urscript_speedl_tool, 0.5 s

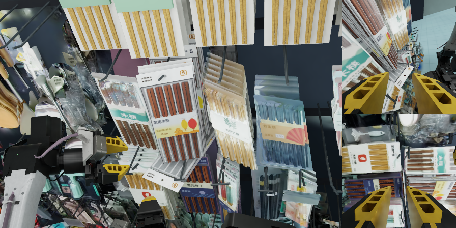R -186 738 476, -8 1 100, 3 -100 2, 28. L -220 587 510, 93 31 19, 10 28 -95, 44. Camera 1743, -12 67 73, 98 18 0

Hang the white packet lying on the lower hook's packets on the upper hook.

speedl(in_tool([0.007, 0.006, 0.026, 0.00, -0.04, -0.07]), a=5) # right
rq_move(180) # right
speedl(in_tool([0.001, -0.001, 0.000, 0.00, 0.00, 0.00]), a=5) # left
rq_move(134) # left
